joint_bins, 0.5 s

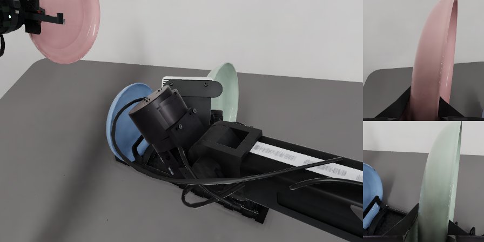R joints 59 93 78 -26 50 32, 335 -13 257, 90 0 -45, 2 -100 4, 10. L joints 1 80 89 -30 1 5, 447 316 377, 91 4 -41, 0 -100 -8, 10. Camera -45 -35 632, 69 10 -71, 15 -99 0

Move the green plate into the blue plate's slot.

123 113 94 146 125 123 0 128 128 128 128 128 128 0
